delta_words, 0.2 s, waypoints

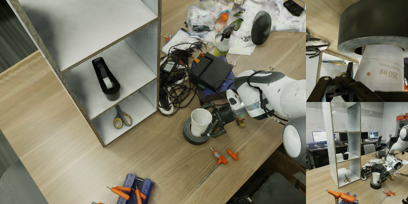R 191 1041 400, -81 55 -19, 24 2 -97, 81. Camera 1115, -1 89 45, 100 1 0

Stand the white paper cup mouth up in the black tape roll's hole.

R up 13 near 2 tipaway 0 open 1
